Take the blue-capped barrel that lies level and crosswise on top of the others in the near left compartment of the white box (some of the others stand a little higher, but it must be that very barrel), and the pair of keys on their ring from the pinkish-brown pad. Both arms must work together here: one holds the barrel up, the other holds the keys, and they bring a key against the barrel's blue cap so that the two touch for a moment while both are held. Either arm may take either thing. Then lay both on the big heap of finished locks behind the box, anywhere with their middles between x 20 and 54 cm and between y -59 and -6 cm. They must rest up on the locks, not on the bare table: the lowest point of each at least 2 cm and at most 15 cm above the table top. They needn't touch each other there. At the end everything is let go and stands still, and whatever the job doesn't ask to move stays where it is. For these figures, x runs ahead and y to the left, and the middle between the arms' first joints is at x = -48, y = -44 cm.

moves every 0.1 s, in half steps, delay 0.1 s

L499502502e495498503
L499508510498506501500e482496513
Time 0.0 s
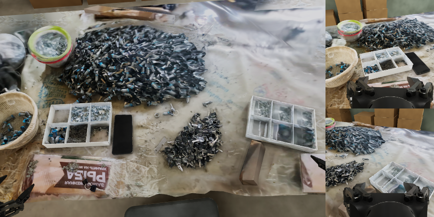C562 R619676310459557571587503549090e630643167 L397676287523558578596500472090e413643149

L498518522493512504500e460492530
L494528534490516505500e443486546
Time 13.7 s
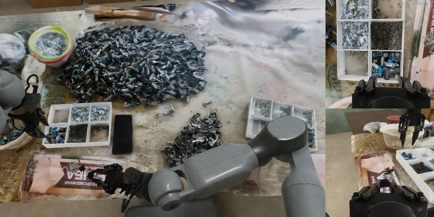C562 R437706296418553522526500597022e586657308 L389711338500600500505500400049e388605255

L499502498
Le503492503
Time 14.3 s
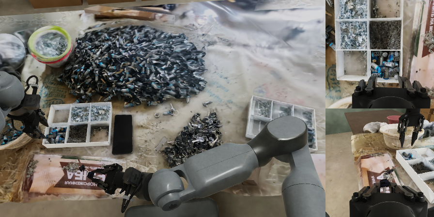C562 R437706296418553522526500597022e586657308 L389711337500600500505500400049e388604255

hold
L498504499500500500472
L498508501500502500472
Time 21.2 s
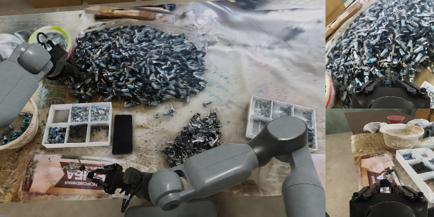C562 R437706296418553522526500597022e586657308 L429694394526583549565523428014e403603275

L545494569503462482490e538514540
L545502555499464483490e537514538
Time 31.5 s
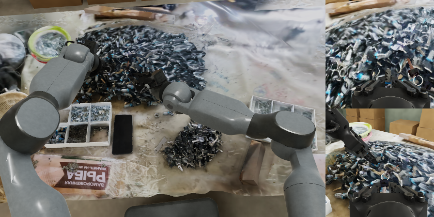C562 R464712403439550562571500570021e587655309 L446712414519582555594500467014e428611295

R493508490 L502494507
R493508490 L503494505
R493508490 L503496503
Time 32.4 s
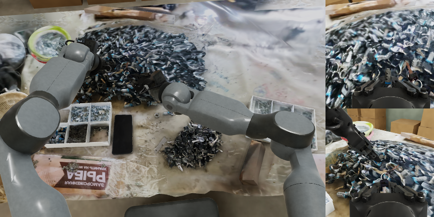C562 R463713401439550561571501571021e587655309 L446711415519581555594500467014e428610295

hold
hold
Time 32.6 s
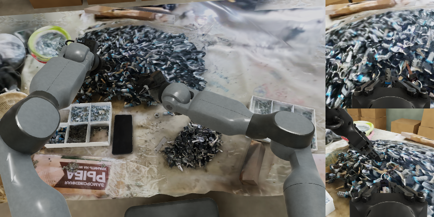C562 R463713401438550561571501571021e587655309 L446711415519581555594500467014e428611295

R502504501 L500504500
R500508500 L500508500
R500506500 L500508500
R500506500 L500510500
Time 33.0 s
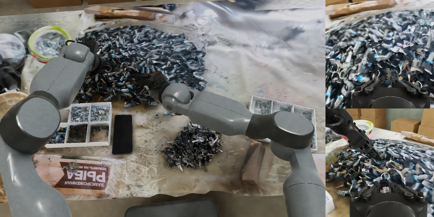C562 R463714401439551560571501571021e587655309 L446712415519581555594500467014e429611296

R499506502 L500510500
R499506502 L501508498
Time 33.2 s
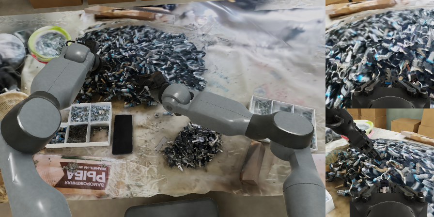C562 R463715401439551560571501571021e587655309 L446712415519581555594500467014e429611296

R499504502 L499508498
R499504502 L498510499
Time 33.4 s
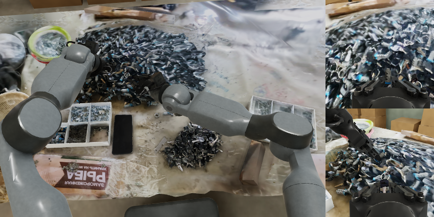C562 R463715401439551560571501571021e586656309 L446713415519581555594500467014e429612296

R500504500 L498510499
R500508500 L500510500
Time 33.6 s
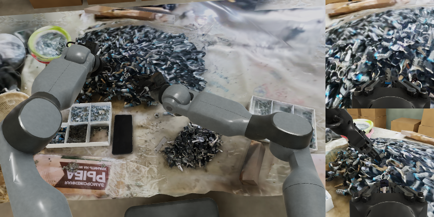C562 R463716401438551561571501571021e586656308 L446714415519581555594500467014e429612296

R500510500 L500510500
R500510500 L501510498
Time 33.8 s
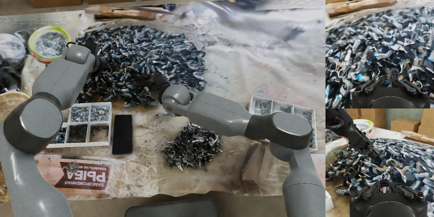C562 R463716401438550561571501571021e586656308 L446714415519581556594500467014e429613296

R500500500 L500500500
R500500500
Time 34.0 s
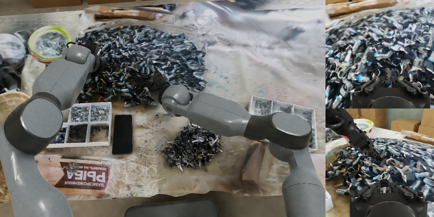C562 R463716401438550561571501571021e586656308 L446714415519581556594500467014e429613296

hold
hold
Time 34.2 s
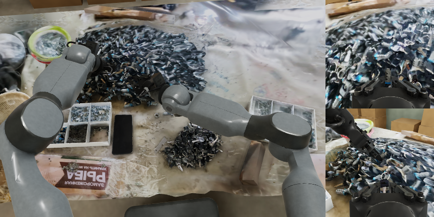C562 R463716401438550561571501571021e586656308 L446714415519581556594500467014e429613296

R500500500500500500520 L498502499500500500517
R500500500500500500520 L498502499500500500517
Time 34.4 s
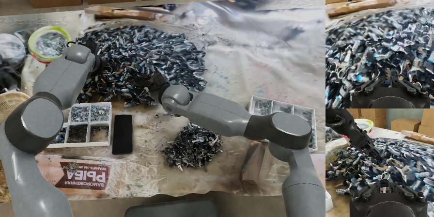C562 R463716401438550561571501571022e586656308 L446714415519581555594500467015e429613296

R500500500500500500518 L498502499500500500515
R500500500500500500505
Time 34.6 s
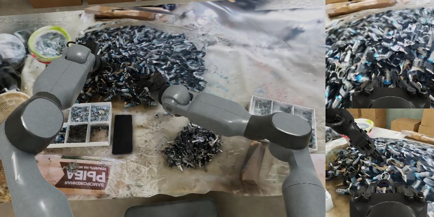C562 R463716401438550561571501571037e586656308 L446714415519581555594500467028e429613296

hold
hold
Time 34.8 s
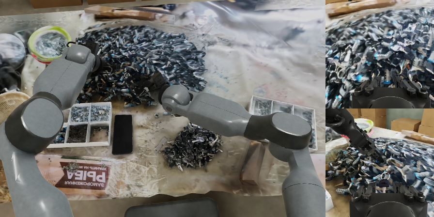C562 R463716401438550561570501571040e586656308 L446714415519581555594500467030e429613296

hold
R502480499 L497480495
R506460495 L496460493
R517422490 L492428483
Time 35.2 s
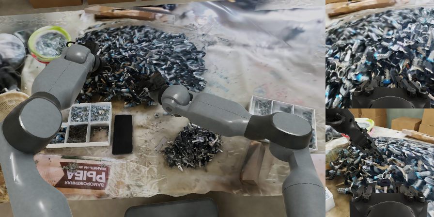C562 R462715400438551560570501571040e587655309 L446712415520581555594500467030e428611295

R529402486 L490412470
R535400479 L489412459
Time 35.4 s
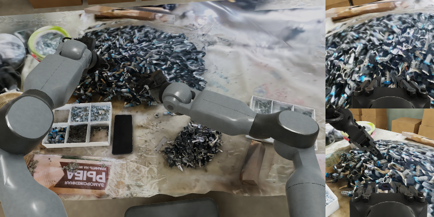C562 R464708398439551560570501571040e590653309 L445704413519581556594500467030e426605293

R540410476 L489424453
R527446487 L497462468e489450474
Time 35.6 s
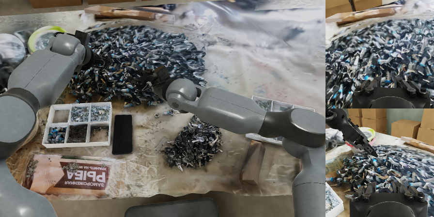C562 R467699395438551560570501571040e595650308 L443695409519581556595500467030e422598289

R515476500 L501488488e504476493
R506496502 L506504493
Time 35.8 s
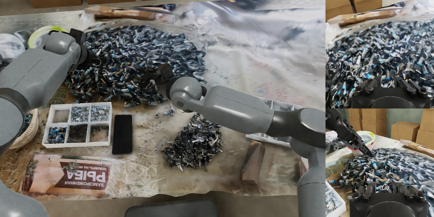C562 R469695394438550560570501571040e598648308 L442692407519581556595500467030e421593286

R505498504 L503500497
R505498504
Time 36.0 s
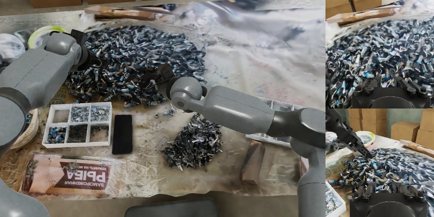C562 R469694394438550560570501571040e598648308 L443692406519581555594500467030e422593286

R505498504
R503498503
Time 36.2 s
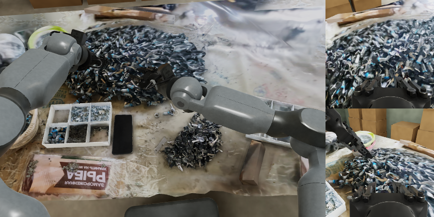C562 R469695394438551560570501571040e598648308 L443692406519581555594500467030e422593286

hold
hold
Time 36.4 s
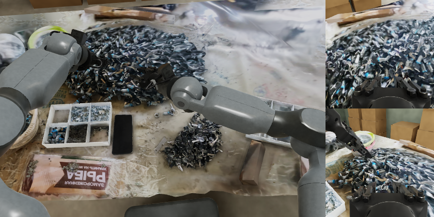C562 R469695394438551560570501571040e598648308 L443692406519581555594500467030e422593286

hold
hold
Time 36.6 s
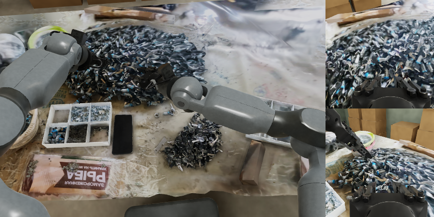C562 R469694394438551560570501571040e598648308 L443692406519581555594500467030e422593286

hold
hold
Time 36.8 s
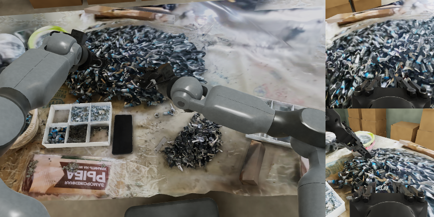C562 R469694394438550560570501571040e598648308 L443692406519581555594500467030e422593286

hold
hold
